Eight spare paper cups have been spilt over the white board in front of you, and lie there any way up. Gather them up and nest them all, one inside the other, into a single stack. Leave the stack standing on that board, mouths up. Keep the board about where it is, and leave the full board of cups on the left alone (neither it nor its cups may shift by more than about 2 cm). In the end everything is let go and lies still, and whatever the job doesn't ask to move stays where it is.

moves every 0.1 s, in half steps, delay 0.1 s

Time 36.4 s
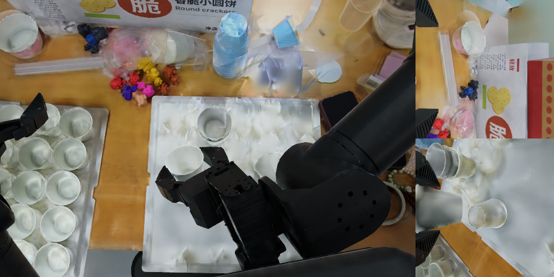C576 R491661282464580549415493448064e587591298 L410666317508560579600498491108e444657202

R524472535532492516490
R524474537532492516490
R524478537533490514490
R527492546529492512490
R530510548523494509490
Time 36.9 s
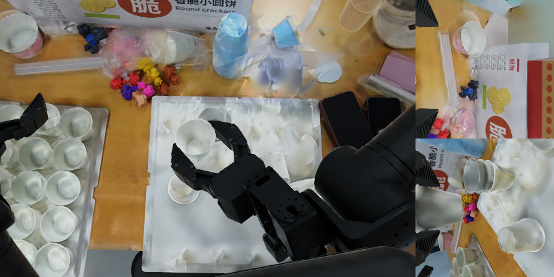C576 R495654292448556565420496440064e599591294 L410666317508560579600498491108e444657202

R530516548517498506490
R521514527508500503490
R513514522506500501490
R511512522506498503490
R515514524506500503490
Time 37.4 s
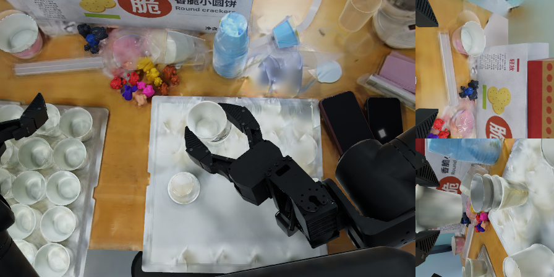C576 R498656299445547568422499438064e608591291 L410666317508560579600498491108e444657202

R514512520
R508510515504500500490
R508508515
R508510513504500500490
R508508513
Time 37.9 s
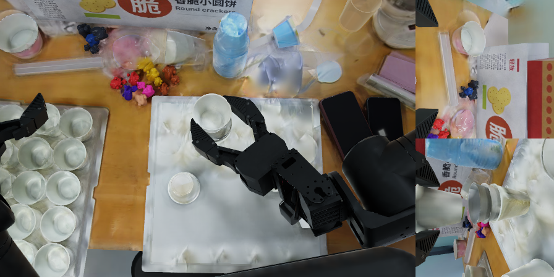C576 R501658304443543570422500437064e611592289 L410666317508560579600498491108e444657202

R509508511502498500490
R505504509
R505502507
hold
hold
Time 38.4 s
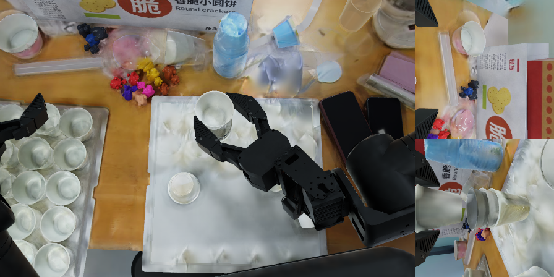C576 R502659305443543570423500437064e612593288 L410666317508560579600498491108e443657202

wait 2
R502518500
R502534496
R501548494
R499550494 Le481496488
R500540496 Le478494485
R500528496 L496502498
